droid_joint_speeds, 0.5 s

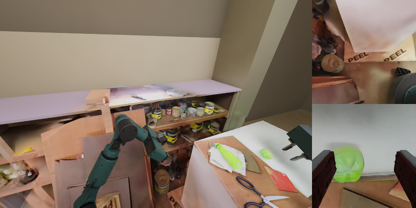R joints 160 -50 92 62 -150 116 76, 527 -687 78, 27 6 -96, -96 10 -27, 43. L joints -125 -126 132 -98 -9 106 14, 515 -45 116, 20 -59 -78, -95 -32 0, 85. Base. Camera 152 -1 555, 89 0 -45, 0 -100 -1

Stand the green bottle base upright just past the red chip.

[0.00, 0.00, 0.00, 0.00, 0.00, 0.00, 0.00, 0.51, 0.00, 0.00, 0.00, 0.00, 0.00, 0.00, 0.00, 0.00, 0.000, 0.000, 0.101]
